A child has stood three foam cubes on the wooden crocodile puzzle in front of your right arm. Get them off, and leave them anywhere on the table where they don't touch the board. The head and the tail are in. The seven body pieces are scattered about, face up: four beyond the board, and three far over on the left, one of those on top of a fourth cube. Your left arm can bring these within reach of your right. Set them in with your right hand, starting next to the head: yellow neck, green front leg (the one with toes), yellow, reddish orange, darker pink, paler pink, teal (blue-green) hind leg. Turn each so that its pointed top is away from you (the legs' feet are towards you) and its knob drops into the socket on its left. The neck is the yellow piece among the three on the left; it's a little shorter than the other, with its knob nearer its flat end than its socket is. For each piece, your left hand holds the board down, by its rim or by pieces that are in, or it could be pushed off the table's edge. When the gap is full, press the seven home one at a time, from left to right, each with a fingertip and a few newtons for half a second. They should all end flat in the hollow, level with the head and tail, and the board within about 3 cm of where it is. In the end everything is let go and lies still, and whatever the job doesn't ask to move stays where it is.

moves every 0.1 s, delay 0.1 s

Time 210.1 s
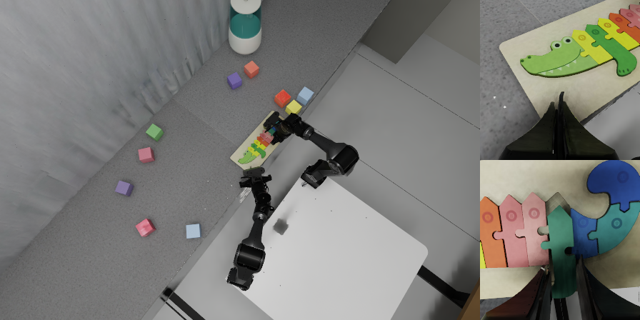C574 R547837374487598514570499571022 L514838334479563575597504524000

R492497507501500503490 L499502499
R492497507501500503490 L499502499
R493497506501500503490 L499502499
R495498506 L499502499
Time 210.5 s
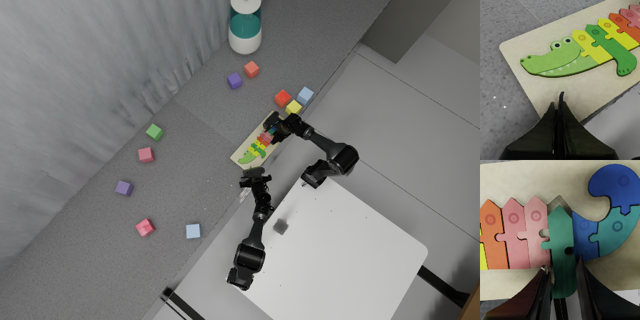C574 R546836375485598515569500572022 L514838334479563575597504524000

R497499504 L499502499
R498500503 L499502499
R499501501 L499502499
L499502499
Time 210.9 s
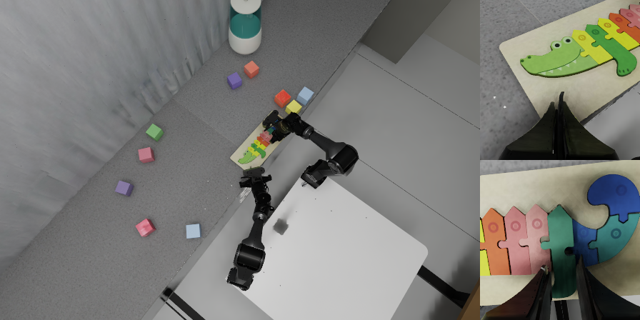C574 R546836376484597516570500572022 L514838334479563575597504524000

L499502499
L499502499
L499502499
R499502500500502500490 L499502499
R497503500500504500490 L500502499
R497503499500504500490 L499502499
R498502498 L499502499
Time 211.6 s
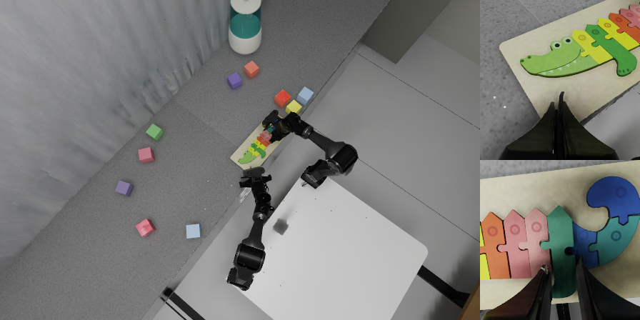C574 R545837376484597516572501569022 L514838334479563575597504524000

L499502499
L499502499
L499502499
L499502499
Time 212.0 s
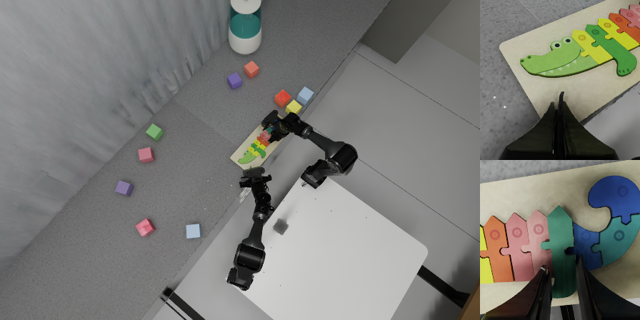C574 R544837376483597516573501568022 L514838334479563575597504524000

L499502499
L499502499
L499502499
L499502499
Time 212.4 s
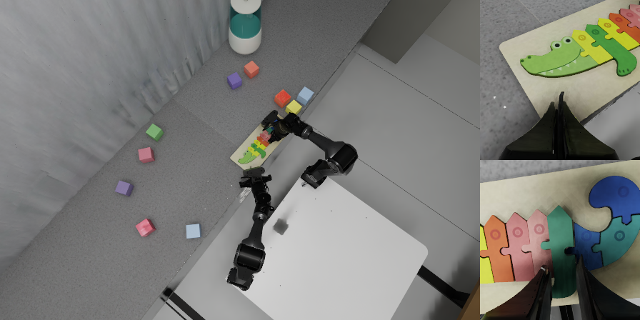C574 R544837376484597516573501569022 L514838334479563575597504524000

L499502499
L500502499
L499502499
R501500500 L499502499
R502500500500501500490 L499502499
L499502499
L499502499
L499502499
L499502499
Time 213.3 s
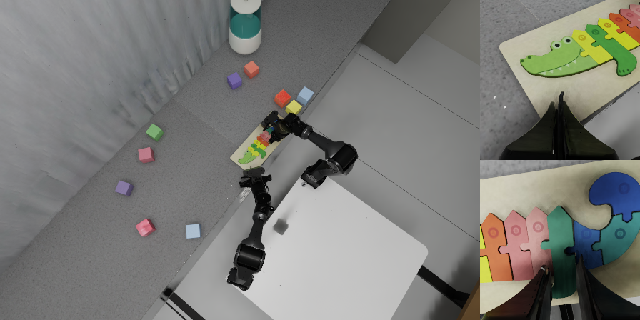C574 R545837376485598516573500568022 L514838334479563575597504524000

L499502499
L499502499
L499502499
L499502499
L499502499
R501500501
L499502499
L499502499
L499502499
L499502499
L499502499
L499502499
L499502499
L499502499
L499502499
R500501499
L499502499
L499502499
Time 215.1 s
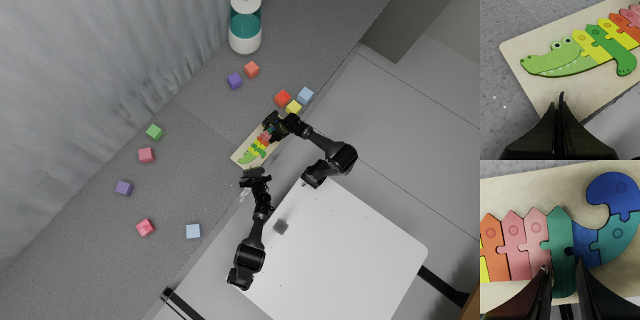C574 R545837376485597516573500568022 L514838334479563575597504524000

L499502499
L499502499
R500501500 L499502499
R500502500 L499502499
R499502500 L499502499
L499502499
